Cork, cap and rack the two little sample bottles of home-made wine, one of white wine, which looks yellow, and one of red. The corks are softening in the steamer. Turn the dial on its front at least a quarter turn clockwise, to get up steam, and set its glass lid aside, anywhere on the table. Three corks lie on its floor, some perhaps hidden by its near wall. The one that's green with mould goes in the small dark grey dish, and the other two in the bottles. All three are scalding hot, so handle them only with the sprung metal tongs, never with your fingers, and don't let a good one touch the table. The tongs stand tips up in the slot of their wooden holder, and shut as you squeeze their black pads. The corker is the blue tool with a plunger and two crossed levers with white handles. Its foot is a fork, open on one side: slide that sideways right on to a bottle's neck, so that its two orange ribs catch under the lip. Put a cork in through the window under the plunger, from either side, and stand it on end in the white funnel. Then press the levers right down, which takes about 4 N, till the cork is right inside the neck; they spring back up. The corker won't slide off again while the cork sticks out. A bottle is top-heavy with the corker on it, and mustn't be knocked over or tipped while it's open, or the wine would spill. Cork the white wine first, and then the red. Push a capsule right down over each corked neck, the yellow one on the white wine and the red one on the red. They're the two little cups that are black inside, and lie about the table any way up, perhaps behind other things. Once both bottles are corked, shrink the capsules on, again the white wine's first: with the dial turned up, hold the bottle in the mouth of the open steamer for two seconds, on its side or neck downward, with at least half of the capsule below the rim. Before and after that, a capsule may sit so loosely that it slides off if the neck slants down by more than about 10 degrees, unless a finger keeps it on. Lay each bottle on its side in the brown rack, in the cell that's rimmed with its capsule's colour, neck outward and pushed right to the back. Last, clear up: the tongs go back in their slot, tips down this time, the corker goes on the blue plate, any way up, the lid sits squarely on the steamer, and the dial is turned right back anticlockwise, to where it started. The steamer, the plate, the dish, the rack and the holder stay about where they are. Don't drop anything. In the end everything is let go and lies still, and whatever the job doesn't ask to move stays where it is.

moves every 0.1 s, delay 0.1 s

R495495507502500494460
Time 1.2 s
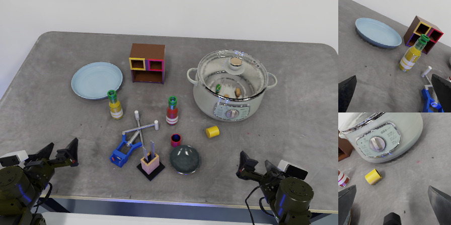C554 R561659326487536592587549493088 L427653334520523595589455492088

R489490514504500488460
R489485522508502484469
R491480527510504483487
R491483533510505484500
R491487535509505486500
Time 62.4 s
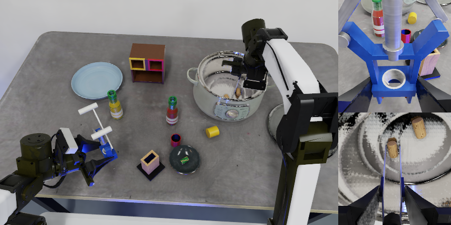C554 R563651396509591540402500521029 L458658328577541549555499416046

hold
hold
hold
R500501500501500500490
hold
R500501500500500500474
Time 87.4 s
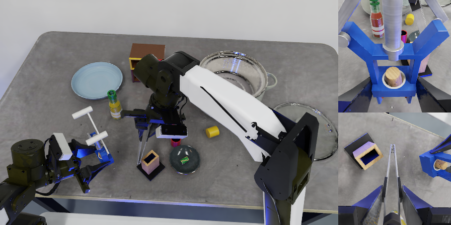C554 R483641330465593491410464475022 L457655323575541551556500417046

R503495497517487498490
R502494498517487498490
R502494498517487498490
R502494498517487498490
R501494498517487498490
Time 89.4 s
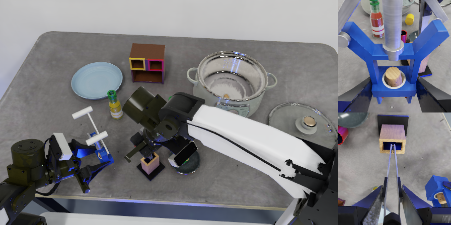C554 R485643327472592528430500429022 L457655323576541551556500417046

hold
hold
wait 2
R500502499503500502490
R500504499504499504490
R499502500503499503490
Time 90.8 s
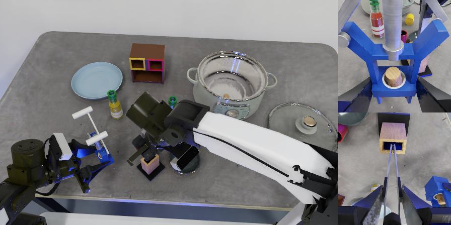C554 R485644327469590531431501428022 L457655323576541551556500417046

hold
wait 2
R500501498500499499490
R499501497
R499501497
hold
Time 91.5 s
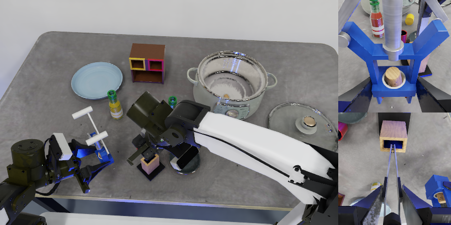C554 R485644327468589532431501428022 L457655323576541551556500417046

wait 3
R501502500499499500490
R501504501
R501506502
R499507501
R499506501
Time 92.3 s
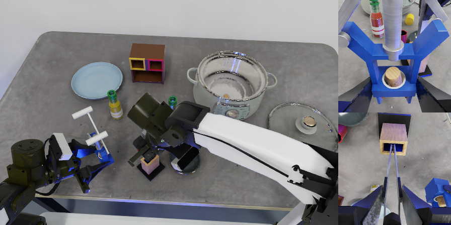C554 R485646327469590531431501427022 L457655323576541551556500417046

R499506501
R499507501
R499506501
R499506501
R499507501
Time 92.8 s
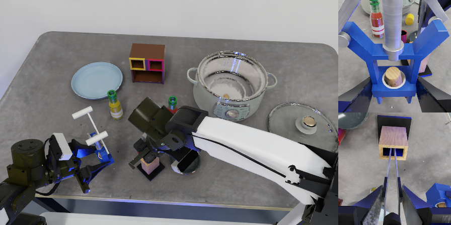C554 R485649326468590531431501427022 L457655323576541551556500417046

R499506501
R499506501
R499506501
R500506501
R499506501
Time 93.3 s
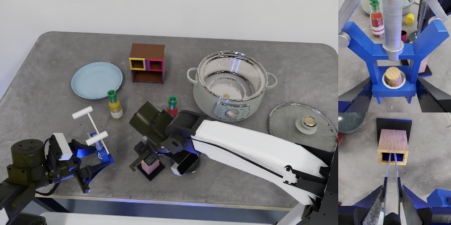C554 R485652326468590531431501427022 L457655323576541551556500417046

R499507501
R499506501
R499506501
R499507501
R499507501
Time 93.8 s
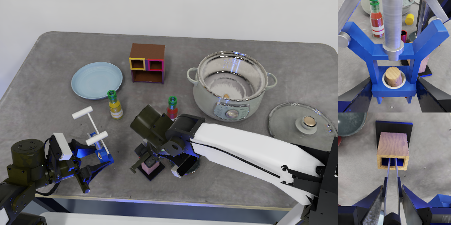C554 R485655326468590531431501427022 L457655323576541551556500417046

R499506501
R499507501
R500506501
R500506501
R499507501
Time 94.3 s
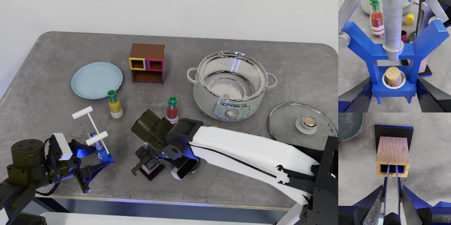C554 R485658326468590531431501427022 L457655323576541551556500417046

R499506501
R499506501
R499507501
R499507501
R500500500
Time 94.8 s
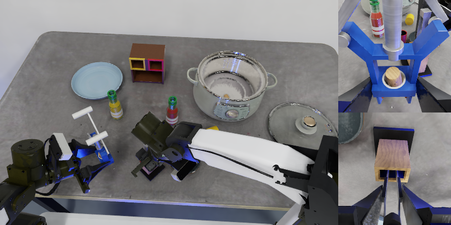C554 R485660326468589531431501427022 L457655323576541551556500417046

R500500500
hold
hold
R500501500500500500527
R500501500500500500527
R500501500500500500521
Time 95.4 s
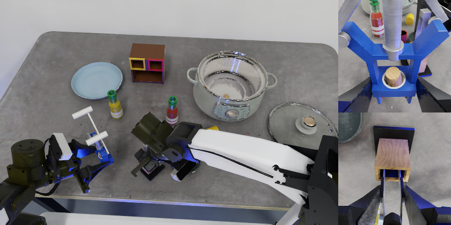C554 R485661327468589532431501427044 L457655323576541551556500417046

hold
hold
hold
hold
hold
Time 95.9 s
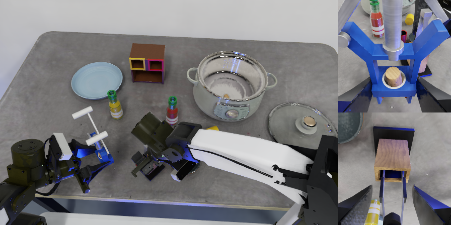C554 R485661327468589531431501427048 L457655323576541551556500417046

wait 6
R502488498 L499496515500499500490
R505476496 L498493530500498500490
R505469495 L497487538502497500490
R505470496498502501521 L498484538504498500490
R505473496496505502521 L498485538503498500490
R504474497495506503511 L498486538503498500490
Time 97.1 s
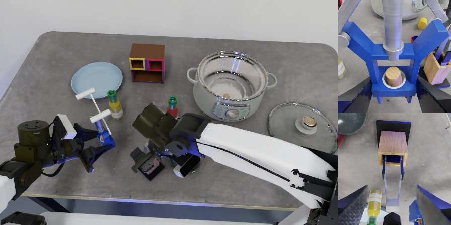C554 R486650325467589531431500428062 L457653336573543552559497419046

R501481500493508505500 L498486538503499500490
R499489503492510507500 L498487538
R497493504491510507500 L498487537502499500490
R494492505490511509500 L499491522
R493490506488513511500 L499495508
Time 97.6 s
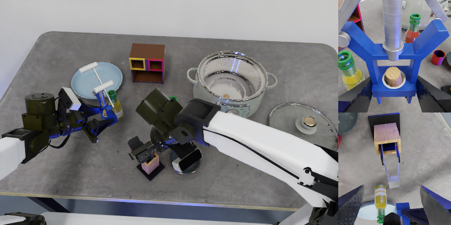C554 R486643326462589527423486438068 L457648353572542554561498421046

R492490507487514512500 L499499502
R491491508487514512500 L499499502
R490492508487514513500 L499499502
R490492508486514513500 L499499502
R489493509486513514500 L500498502
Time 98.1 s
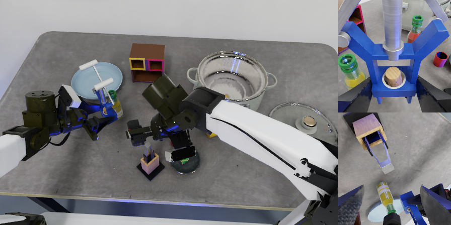C554 R483640330452585520416462461068 L457648354572542555561498421046

R488494509486513514500 L500498501
R487495510486512514500
R488498510486512514500
R488500511486512514500
R487500511486512515500
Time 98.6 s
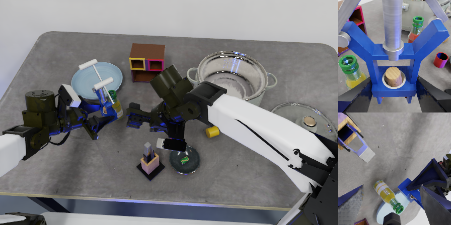C554 R479638336438577516422439487068 L457647355572542555561499421046

R487502512485512515500
R487503513485512514500
R487504513485512514500
R487504513485512514500
R487505514485512514500
